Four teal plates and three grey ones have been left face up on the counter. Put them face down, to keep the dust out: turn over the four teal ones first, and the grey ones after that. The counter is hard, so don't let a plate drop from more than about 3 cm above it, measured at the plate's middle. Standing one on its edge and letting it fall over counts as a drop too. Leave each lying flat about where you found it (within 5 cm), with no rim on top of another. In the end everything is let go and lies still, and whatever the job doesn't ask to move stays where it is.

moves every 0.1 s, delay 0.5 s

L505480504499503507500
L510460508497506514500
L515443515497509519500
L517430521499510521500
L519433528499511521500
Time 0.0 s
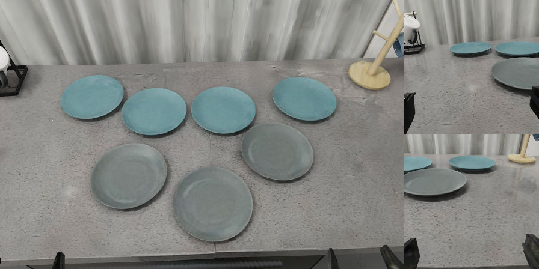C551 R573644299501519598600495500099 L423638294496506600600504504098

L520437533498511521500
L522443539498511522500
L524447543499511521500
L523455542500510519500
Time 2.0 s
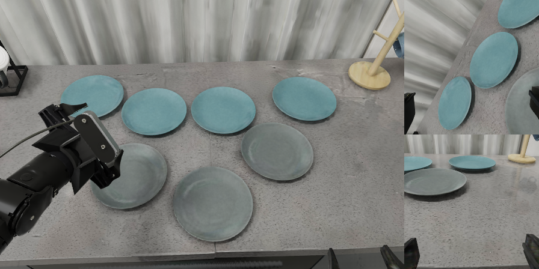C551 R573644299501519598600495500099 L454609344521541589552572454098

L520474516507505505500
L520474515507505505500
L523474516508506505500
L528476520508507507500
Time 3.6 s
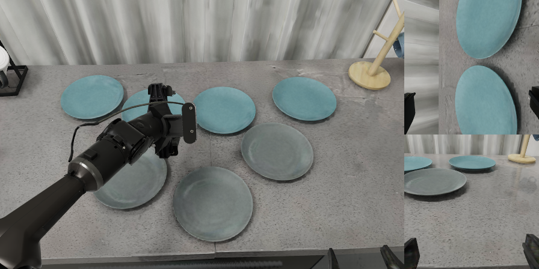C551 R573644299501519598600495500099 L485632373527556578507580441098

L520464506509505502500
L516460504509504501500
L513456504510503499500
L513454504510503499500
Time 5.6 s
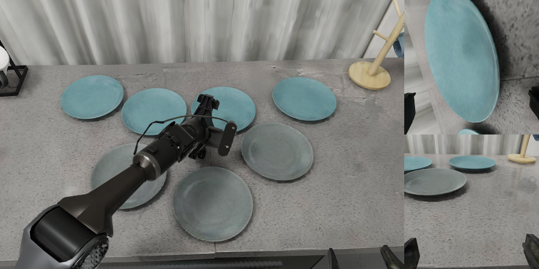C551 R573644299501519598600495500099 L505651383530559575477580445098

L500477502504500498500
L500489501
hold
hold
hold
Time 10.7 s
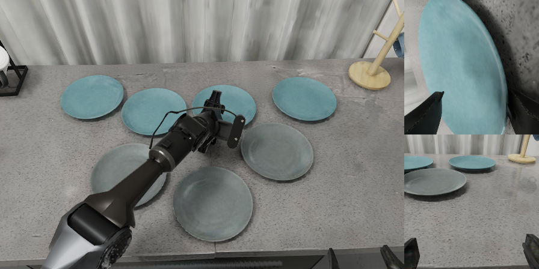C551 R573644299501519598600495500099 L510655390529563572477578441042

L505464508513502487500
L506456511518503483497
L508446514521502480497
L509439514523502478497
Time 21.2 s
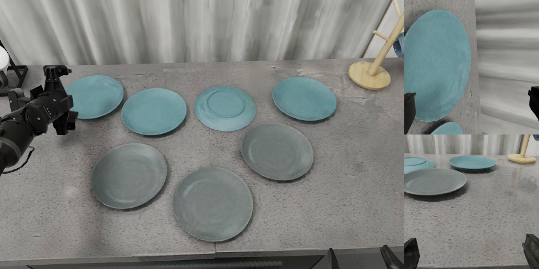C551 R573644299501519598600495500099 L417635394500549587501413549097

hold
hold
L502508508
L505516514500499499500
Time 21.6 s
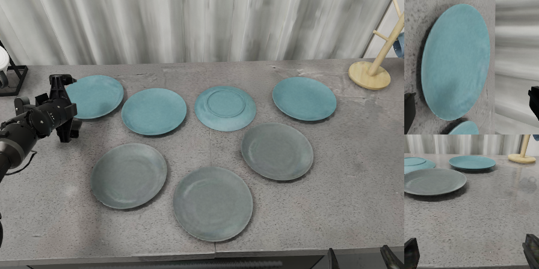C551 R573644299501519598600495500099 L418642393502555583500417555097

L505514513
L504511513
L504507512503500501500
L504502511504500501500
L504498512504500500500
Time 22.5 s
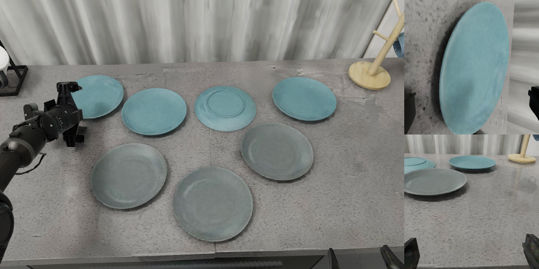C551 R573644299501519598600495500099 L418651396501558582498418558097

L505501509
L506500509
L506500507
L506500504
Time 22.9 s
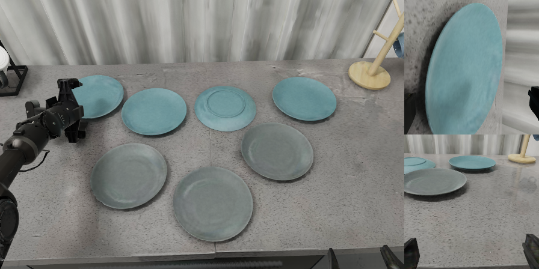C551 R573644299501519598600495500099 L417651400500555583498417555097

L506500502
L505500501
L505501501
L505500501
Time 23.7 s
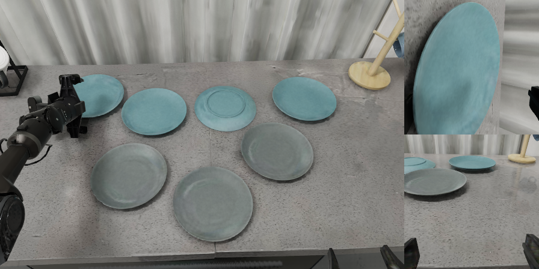C551 R573644299501519598600495500099 L417651404500555583497417555097

hold
hold
hold
L500500498497501500460
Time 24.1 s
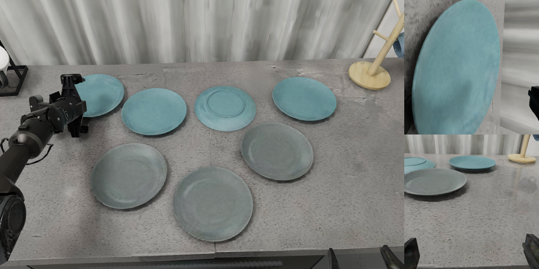C551 R573644299501519598600495500099 L418651404501555583498417555097

L500500496493501500460
L499496496492500501460
L497488498494499501460
L496484499496499501460
L496485499497499501467
L496486500499499500483
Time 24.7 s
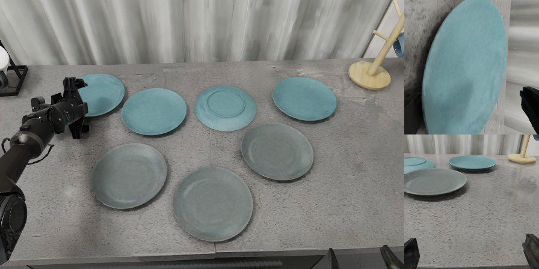C551 R573644299501519598600495500099 L419653403502559581498419559073

L496487501
L495480503508499503500
L494473504516499506500
L494465505522500508497
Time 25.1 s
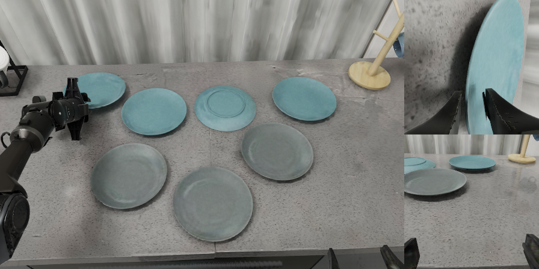C551 R573644299501519598600495500099 L420654401502567574499426567010

L493456507526500508497
L493447509529501508497
L494441510531502508497
L495440509532501509497
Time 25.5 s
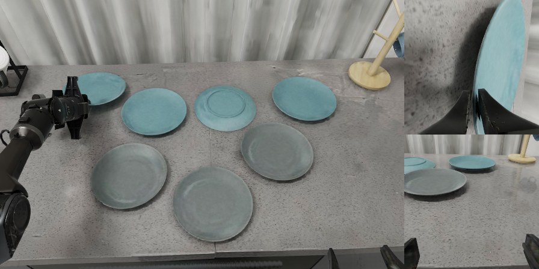C551 R573644299501519598600495500099 L420654401501568573500427568003

L495441508532498509497
L492441507532496510497
L491439506532496508497
L492446504525501530497
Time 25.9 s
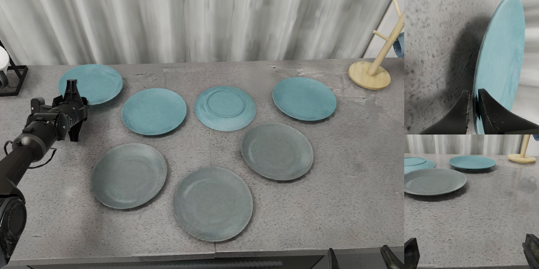C551 R573644299501519598600495500099 L418651402496554584507416554003

L493456502518505552497
L494466500512506569497
L495471499510505575497
L495473499509504576497
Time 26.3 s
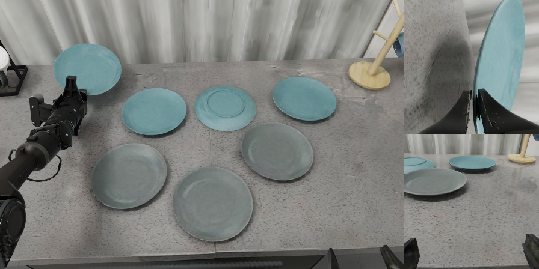C551 R573644299501519598600495500099 L418644405494532595515407532003

L495472500509503576497
L494471500508502575497
L495471499507502575497
L495472499505502575497
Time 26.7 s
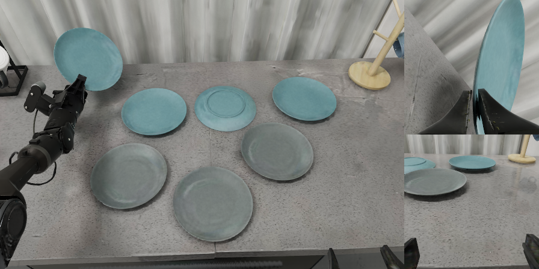C551 R573644299501519598600495500099 L418638406492518598563425519003

L495476499502501576497
L493482499498501576497
L492487498495501575497
L492489498493501574497
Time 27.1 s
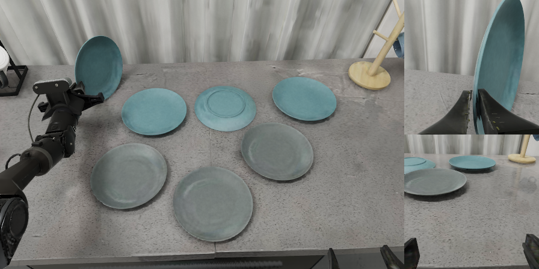C551 R573644299501519598600495500099 L418638406492512599600497509003

L492489499493502574497
L492488499496501550497
L492488499500500525497
L492488498502499507497
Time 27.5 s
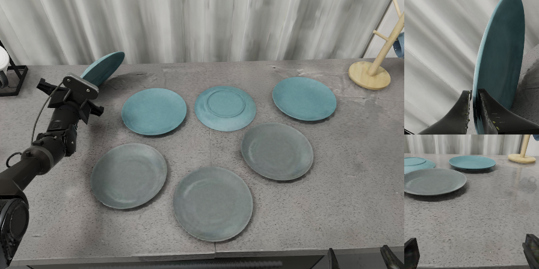C551 R573644299501519598600495500099 L419634406492508599569572499003

L492489498502498501497
L492489498502498501497
L492489498502498501497
L492489499502498500497
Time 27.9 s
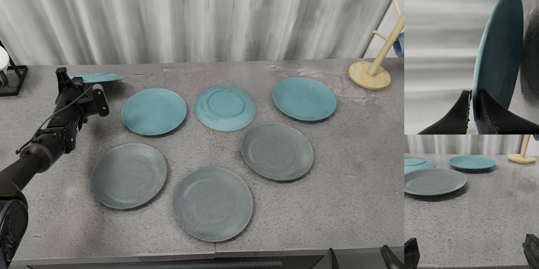C551 R573644299501519598600495500099 L419634406493512599505599488003

L493491499503498499497
L494491499503499499497
L497492500
L500493500
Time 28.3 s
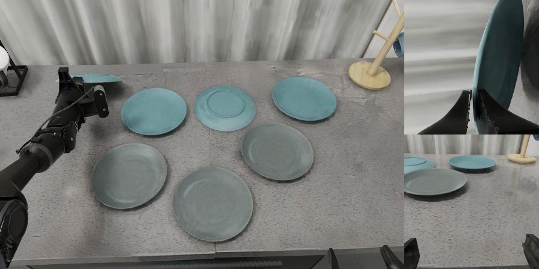C551 R573644299501519598600495500099 L419634406493513599501599487003

L502493500
L503493500
L503493500
L502494500
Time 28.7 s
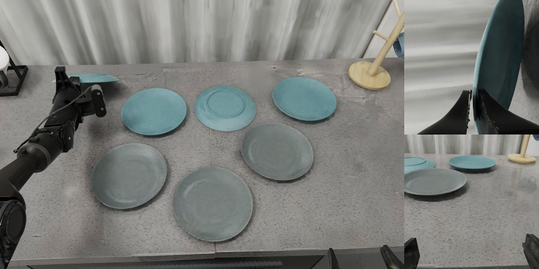C551 R573644299501519598600495500099 L417634406491513599501599487003

L502494500
L502495500
L502496500
L501498500
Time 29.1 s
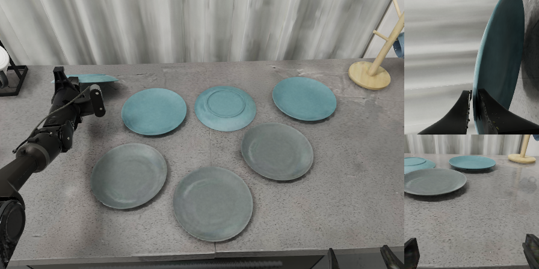C551 R573644299501519598600495500099 L417634406491513599502599487003

hold
hold
hold
R499486504500501507500 L501506494495500500540
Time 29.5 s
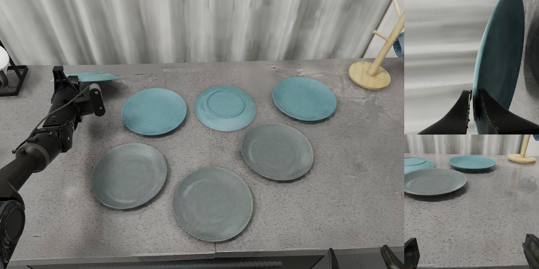C551 R573644299501519598600495500099 L417632406491511599502599489003

R497471507499501513500 L501511489491500499540
R497465508501501514500 L501514488489500499540
R497451513503502517500 L501525491484500499540
R497448517501503519500 L500532495479500499540
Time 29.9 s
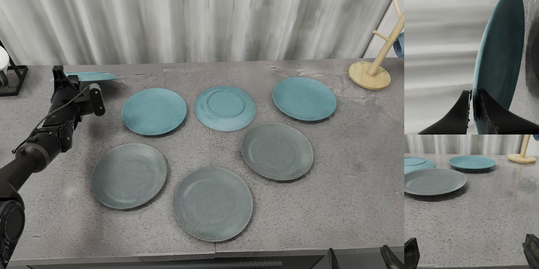C551 R573644299501519598600495500099 L417632406491511599502599489003

R497454515502502516500 L499531497481500499533
R498454520502503517500 L500531501479501498516
R498456525500503518500 L500531504477501498505
R499460522501503515500 L500529504480501498500
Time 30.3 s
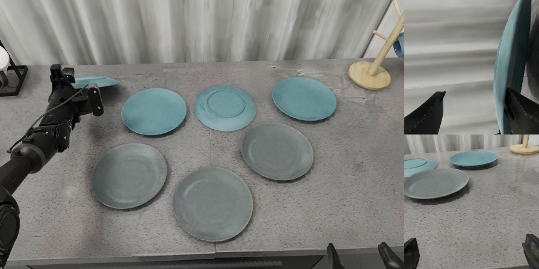C551 R572641300499524597600506499099 L417631403491515599502599485056

R499459526502504516500 L497537503478499498500
R500461531500504517500 L496542503475498499500
R501463528501504515500 L495539502478497499500
R501463531502505515500 L495537498477498498500
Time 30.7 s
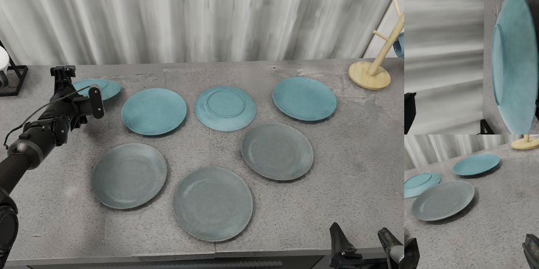C551 R571632305498528596597524495099 L418636403493532595503595468097

R501466535501505517500 L497534496476499498500
R501468533501504515500 L498531494477500498500
R501468535502505515500 L498527488480500498500
R501470539502505515500 L498523483482500498500
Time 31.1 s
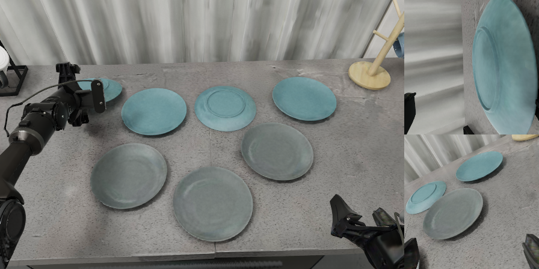C551 R570625314496533594591540490099 L418641405494549587504587452097

R502471536502505514500 L499520483484500499500
R502472538503505514500 L500513478487500499500
R502474540503506515500 L500508473490500499500
R503475539503506515500 L500507470491500499500
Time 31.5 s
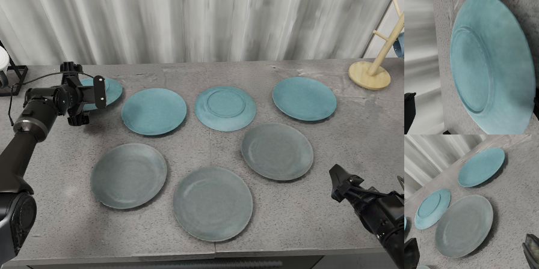C551 R570621324495539592582554482099 L418646406493563577506577437097

R503476540503506515500 L500502473492500499500
R503477541503506514500 L500500477493500499500
R504478540503506514500 L501500479493500499500
R505480540504506514500 L500497474493500499500
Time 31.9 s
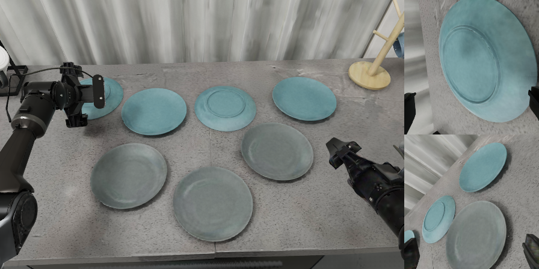C551 R570620337494544590571565473099 L418646402494569572506572431097

R505481540504506514500 L499494469494500499500
R504482540504507514500 L499491466495500499500
R504483540504507514500 L498492464495500500500
R505483539504507514500 L497495463496500500500
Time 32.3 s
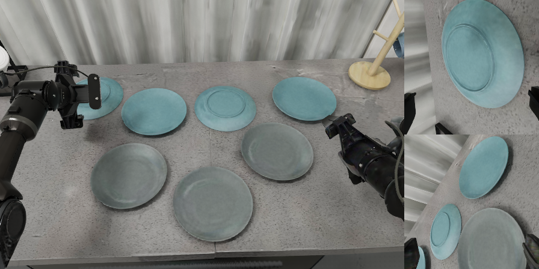C551 R570622351493548587558573464099 L418639397494569572506573432097

R504483538505506512500 L496498463496500500500
R503475525506504509500 L496508474494500500500
R503475523507504508500 L497518486493500500500
R504477527506505510500 L498526493491500499500
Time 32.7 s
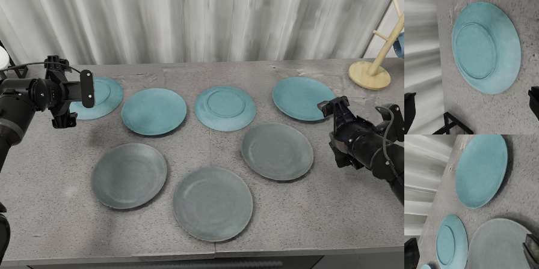C551 R571628364492553585542579455099 L419629389494566575506575434097

R504479530506506511500 L499530495490500499500
R503474523507504508500 L499529496490500499500
R503471518507503506500 L499529496490500499500
R503467516508503506500 L499526496491500499500
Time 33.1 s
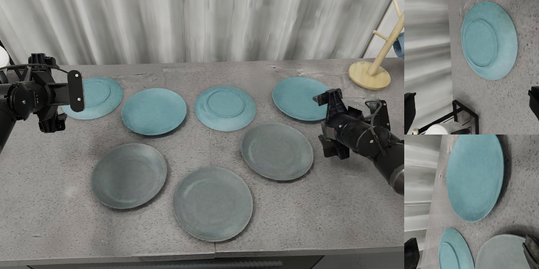C551 R572636376492556582529580448099 L418620380493562578506578438097

R502465515508503505500 L499522498493500499500
R502463514509502505500 L500514499496500500500
R501461512509502504500 L500506499
R501458510509501503500
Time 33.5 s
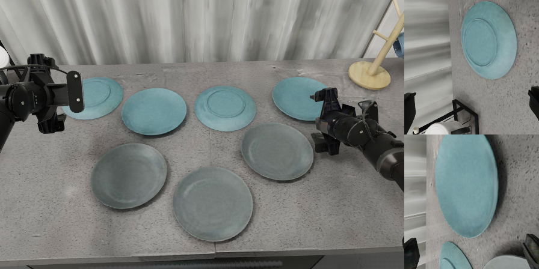C551 R573645384491559580517580442099 L418620379493563577506578437097

R500456509509500502500
R500455509510500501500
R500456508509500501500
R500457508509500502500
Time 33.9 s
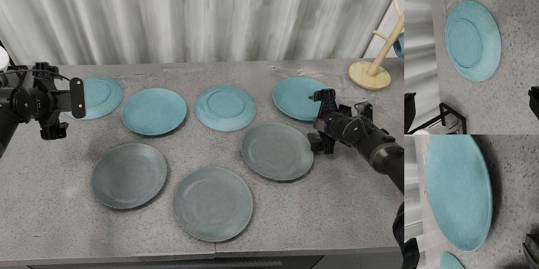C551 R574650388491561579510579440099 L418626378494568573506573432097

R499457506508499502500
R499458503508499501500
R499458501508498500500
R498458501508498500500
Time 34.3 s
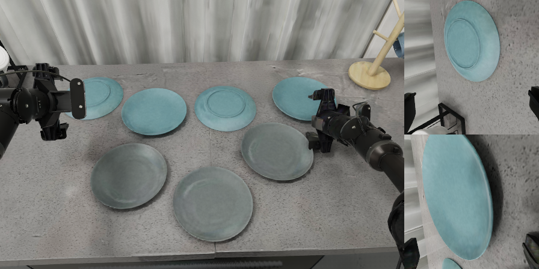C551 R574651391492561579506580440099 L418627378494568573506573432097

R498458501508498500500
R498458500508498500500
R498460500507498499500
R498464500506498499500
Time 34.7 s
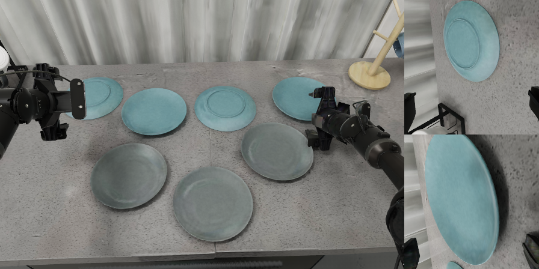C551 R575651392492560580504580440099 L418627378494568573506573432097

R498475500504499500500
R499490499
hold
hold
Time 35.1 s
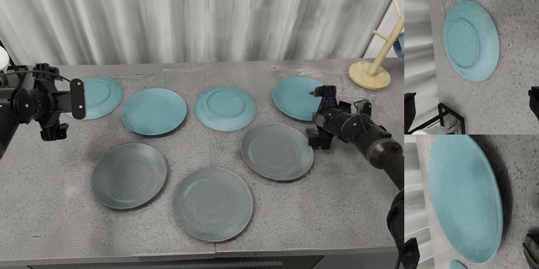C551 R575649392491558581504581442099 L418627378494568573506573432097

hold
hold
R505512504
R510521508
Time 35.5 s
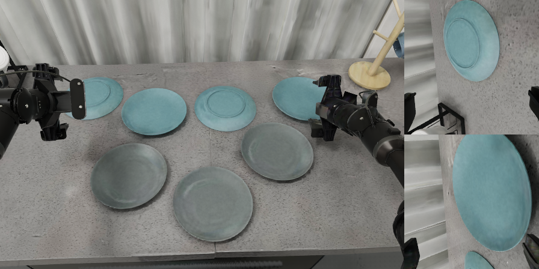C551 R574641393490554583505584446099 L418627378493568573506573432097

R510522508
R507523509
R503520509
R501516507
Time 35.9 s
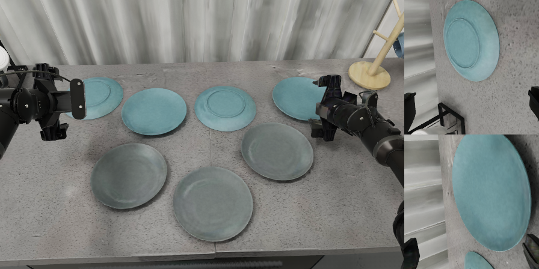C551 R574641393490554583505584446099 L418627378493568573506573432097

R500511509
R498507511
R497505512
R496504511
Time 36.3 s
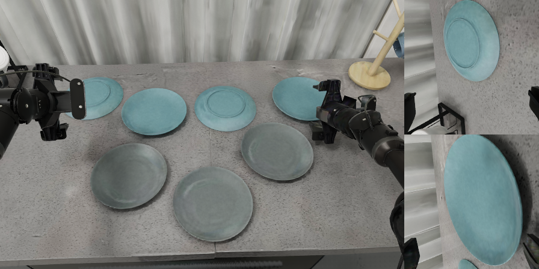C551 R577647395490555583505584446099 L418627378493568573506573432097

R495504508
R494502508
R494500508
R494500508
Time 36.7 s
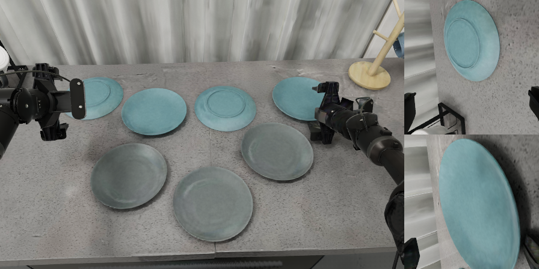C551 R577650398491554583504584446099 L418627378493568573506573432097

R493500505
R493501502
R493501501
R493501501
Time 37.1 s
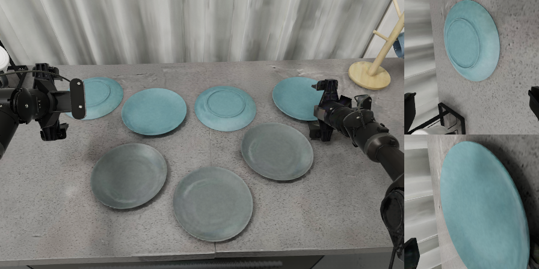C551 R578651400492554584504584446099 L418627378493568573506573432097

R493501501
R494501501
R495501500
R497500500
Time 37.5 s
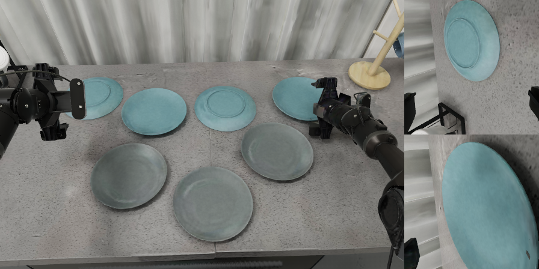C551 R578650402492554584504584446099 L418627378493568573506573432097

hold
hold
hold
R500499498500500499460
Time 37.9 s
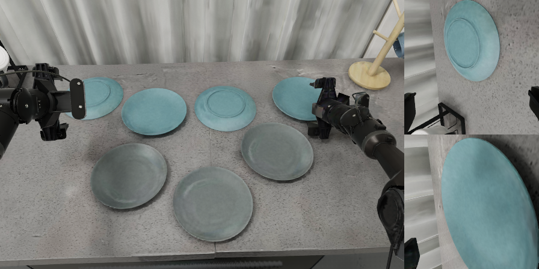C551 R577651402491555583504584446099 L418627378493568573506573432097

R500499497499500499460
R500498495499500500460
R501497494499500500460
R501495494499501500460
R502494494500501500465
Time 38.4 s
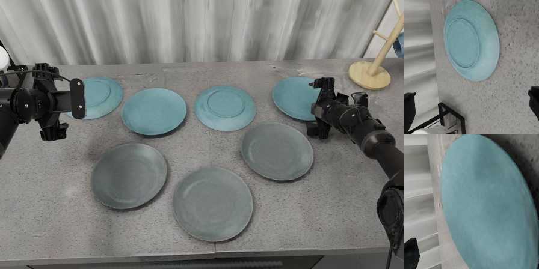C551 R576651402490555583504584445092 L418627378493568573506573432097

R503494495500501500481
R503494496
R511488500505505496500
R520483503510509491500
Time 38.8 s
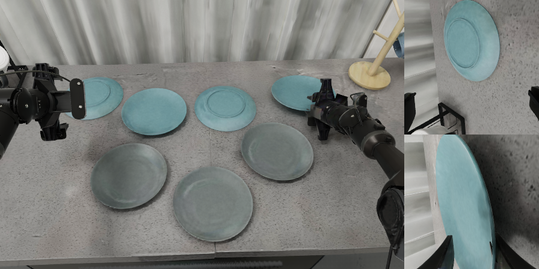C551 R576652401490556582506583444028 L418627378493568573506573432097

R525475506515512488500
R525467508519513486498
R520460508522512487498
R516455507524510487498
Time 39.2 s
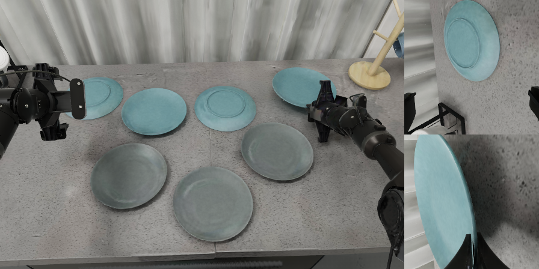C551 R575653400489558581506581442003 L418627378493568573506573432097

R506451506525504489498
R496447506527500491498
R485446505527494493498
R477445504528490494498
